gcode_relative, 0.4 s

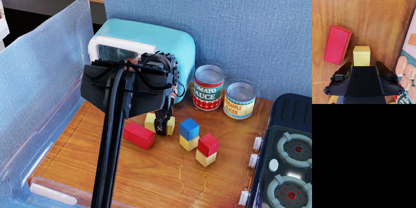R 414 71 19, 0 0 -100, 98 19 0, 47. Camera -166 -163 672, 66 29 -69, 40 -92 0

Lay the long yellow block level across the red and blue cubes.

G91 G1 X0.3 Y0.5 Z0.2 A0.1 B-0.6 C0.3 S1.1
